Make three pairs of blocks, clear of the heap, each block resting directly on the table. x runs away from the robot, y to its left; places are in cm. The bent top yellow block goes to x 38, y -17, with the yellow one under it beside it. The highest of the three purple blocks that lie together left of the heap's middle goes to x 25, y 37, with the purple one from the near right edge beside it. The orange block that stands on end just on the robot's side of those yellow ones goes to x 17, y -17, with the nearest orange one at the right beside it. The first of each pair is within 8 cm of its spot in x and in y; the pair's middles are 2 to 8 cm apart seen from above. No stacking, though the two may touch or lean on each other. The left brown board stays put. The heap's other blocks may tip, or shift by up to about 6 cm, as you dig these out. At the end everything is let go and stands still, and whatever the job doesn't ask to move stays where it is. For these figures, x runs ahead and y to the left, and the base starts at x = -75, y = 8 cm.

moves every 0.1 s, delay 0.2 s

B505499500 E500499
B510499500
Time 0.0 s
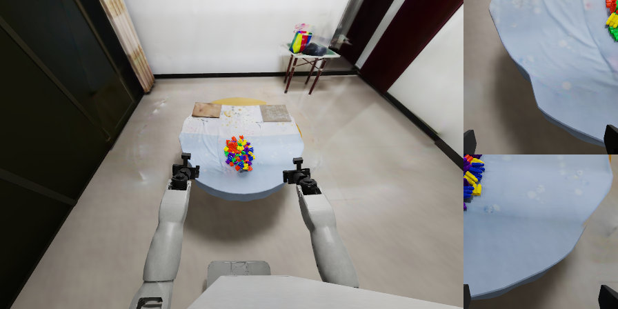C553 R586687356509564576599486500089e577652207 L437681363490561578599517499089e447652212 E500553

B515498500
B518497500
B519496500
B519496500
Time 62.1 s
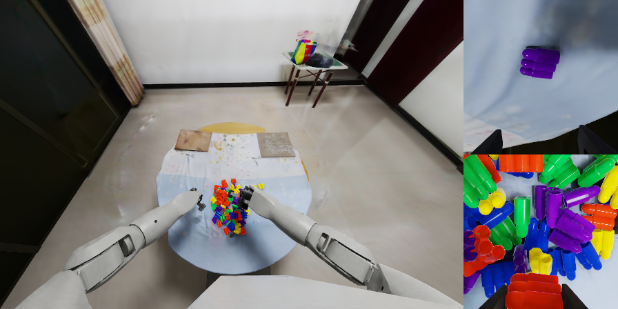C554 R521746329489599510536494593037e592648249 L432747339461588527442500419053e410636247 E500553

R539500498500498495500e522495494
R538500498500498495500e521495493
R536501495500499496500
R536501494499498496500
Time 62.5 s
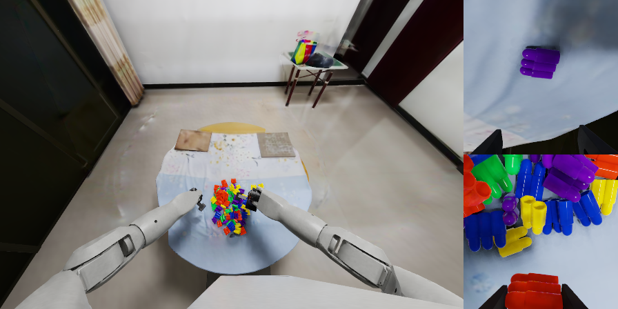C554 R535746328496599509532492594037e601646248 L432747339461588527442500419053e410636247 E500553

R537502493499498495500
R538501496500498495500
R536500497500498496500
R534504497499498496500
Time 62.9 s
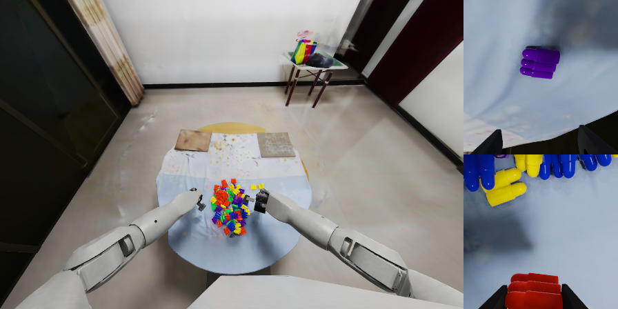C554 R549748324502600508529492595037e608644246 L432747339461588527442500419053e410636247 E500553

R531508497499498496500
R518505499e502500495
R508509502e493504495
R501515500
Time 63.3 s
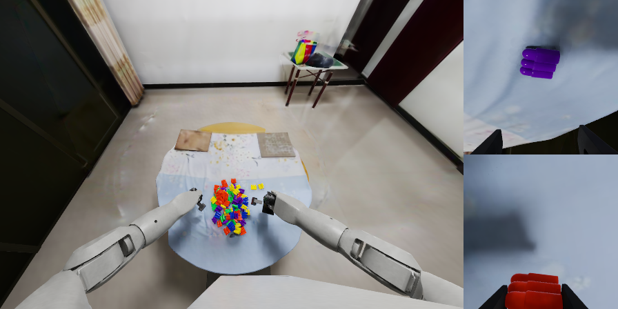C554 R561751323508599507526492596037e613642245 L432747339461588527442500419053e410636247 E500553

R496517497
R496510497
R497507500
R498507501
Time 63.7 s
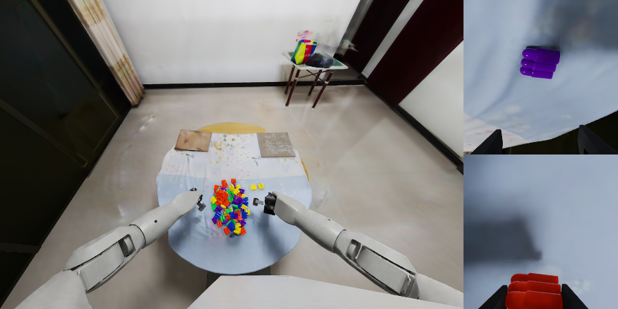C554 R562756323507600507527491596037e610644244 L432747339461588527442500419053e410636247 E500553

R498507501
R496506501
R496506501
R497506501e490504497
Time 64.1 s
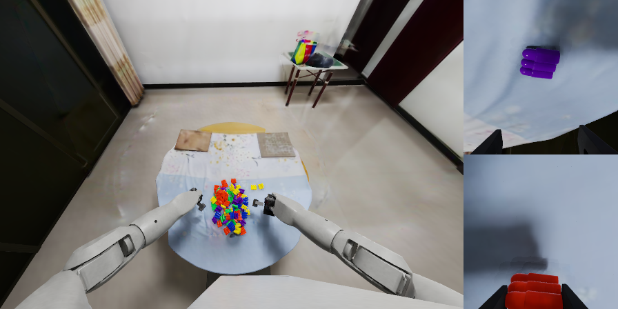C554 R562759323507599507526491596037e608645244 L432747339461588527442500419053e410636247 E500553

R498505501e490504496
R497504499
R496501498
R497499499
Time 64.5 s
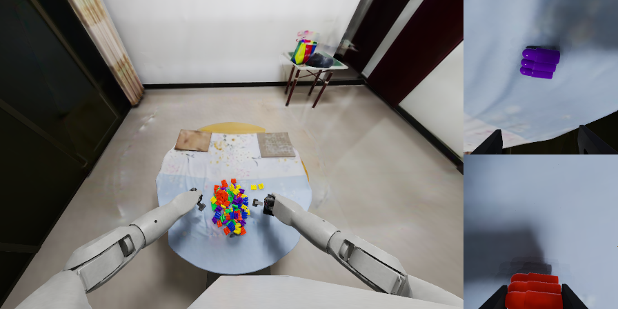C554 R562761324507599508527491596037e605646244 L432747339461588527442500419053e410636247 E500553

R498499501
R498499501
R497498501
R498498501
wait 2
R500498501500500500517 L513499495498501501500
R499498500500500500517 L526499490496502501500
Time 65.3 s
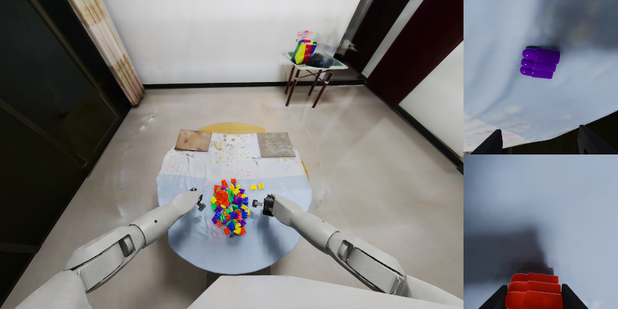C554 R561761323507599507527491596037e605646243 L432747339461588527442500419053e410636247 E500553

R500497500500500500511 L535498490496502500496
R501495500 L542499490496503499500
R501485500 L542499491496503499500
R501475499 L538498492496502500500
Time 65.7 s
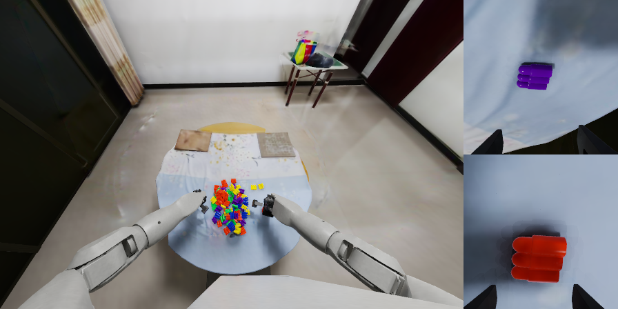C554 R561761323506600507526492596052e606646243 L441747334460589522441493420049e413637247 E500553

R504467499 L533497493497502500500
R506464499 L532497494497502500500
R506472499e516494492 L524498496
R512485500e509497491 L526498495498502500500
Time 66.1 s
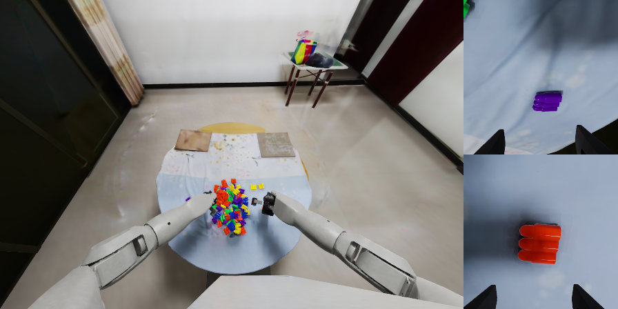C554 R559749323506600507527492596052e611644242 L453747330460590518439488421049e418640249 E500553

R514496498 L531498492496502500500
R517501494 L536498490496502500500
R520500495 L540498492496503499500
R520499497 L539498491496503500500
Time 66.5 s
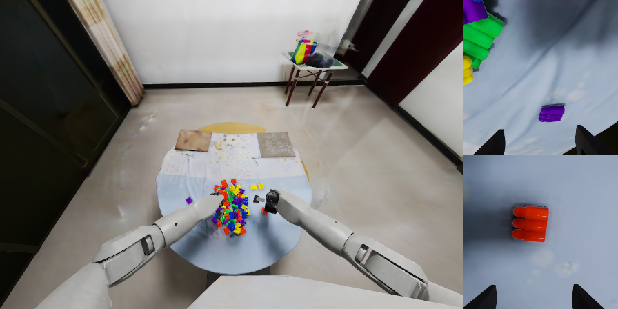C554 R563745323506600508526491596052e615643240 L463747326459590514438484423049e423642250 E500553

R519498499 L536497491496502500500
R518497499e506498491 L535498492496502500500
R518497498e505499490 L535499491496502500500
R517500496 L536498491496503500500
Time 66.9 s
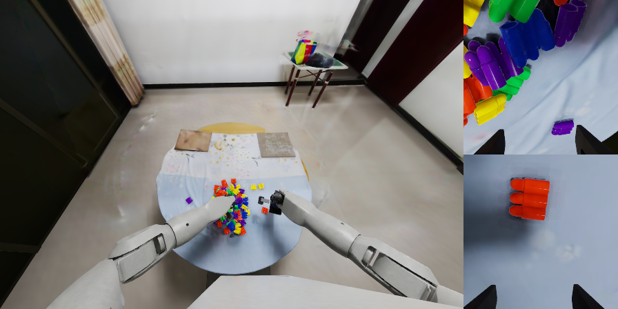C554 R570745323506600507526491596052e619642238 L478747322460591510436480426049e431644251 E500553

R517501495 L537498490496503500500
R518499497 L536498491496502500500
R519498498 L536498491496502500500
R520497499 L536498491496503500500
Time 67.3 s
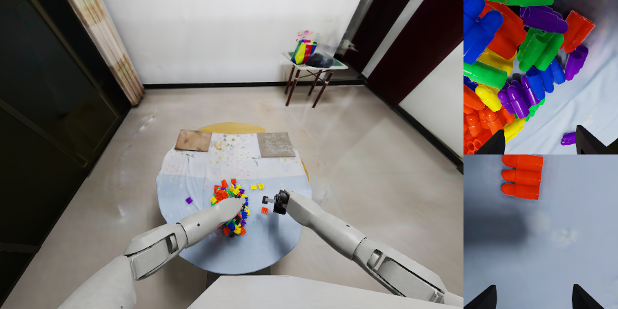C554 R576745323507600507526491596052e621641236 L491747317459591505434475429049e440646253 E500553

R519497499 L536498490495503500500
R518498498e506498492 L536498490495502500500
R518498497e505498491 L536498491496502500500
R517499496 L537498490496502500500
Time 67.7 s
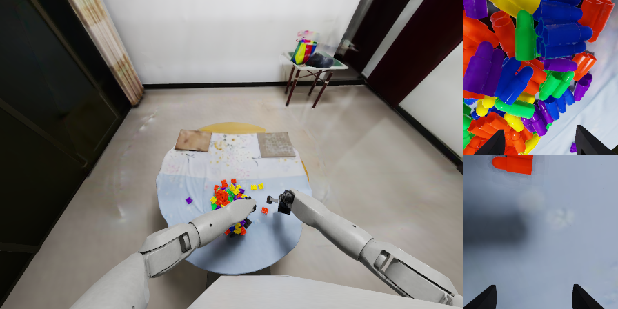C554 R582744323506600507526491596052e624640235 L504747312459591501433470432049e450647254 E500553

R516499495 L537498489495502500500
R517498497 L537498489495503500500
R518498498 L537498490496503500500
R520497499 L537498490496502500500
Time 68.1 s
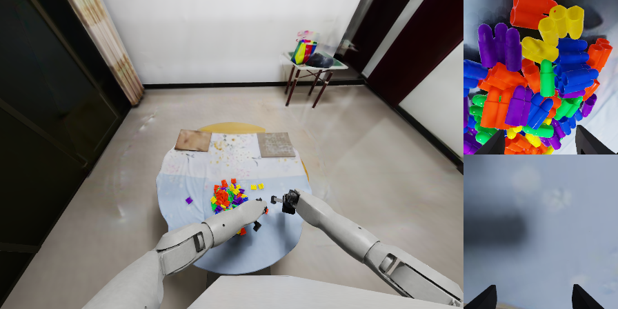C554 R588744323507600507526491596052e626639233 L517748308458591496431465436049e462648254 E500553

R518498499 L534498490496502500500
R513499498 L524498494497502500500
R512499498 L511506498e516494506
R512498498 L503513500498501500500e513494506
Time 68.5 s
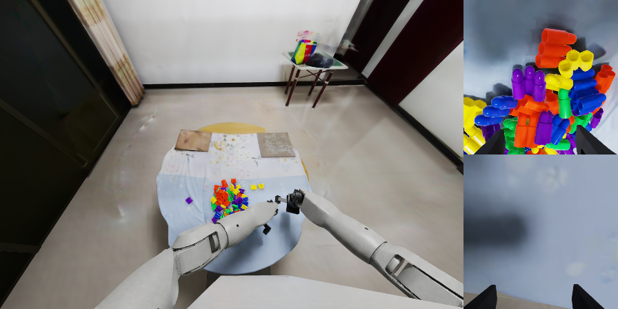C554 R594743323507599507526491596052e629637232 L530748304458590493429462440049e473647255 E500553

R512498498e502499494 L496513503
R512498499e501499494 L495509503
R508500498 L497507503
R505500497 L497506502
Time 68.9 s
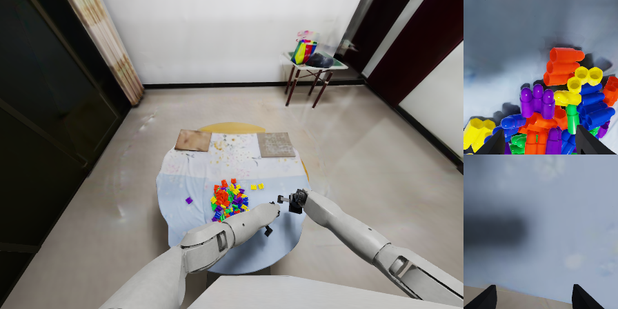C554 R598742324507599508527490596052e630637231 L529753303457590492429460441049e477646256 E500553

R505500497 L498505501
R506500497 L498505501
R507499497 L497505501
R508499497 L497504501
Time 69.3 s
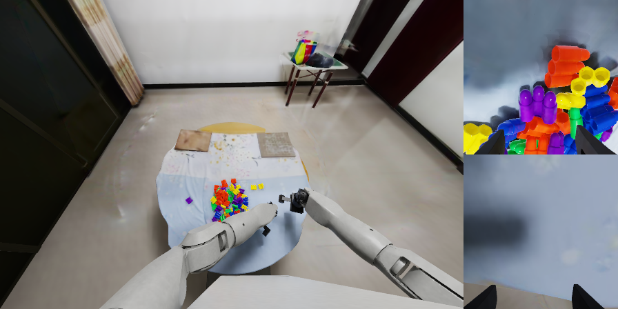C554 R598742324506599508526491596052e630637231 L527756304457590492429461441049e478646256 E500553

R506499498 L499502501
R503500498
R502500499 L502499501
R502499499 L502498501
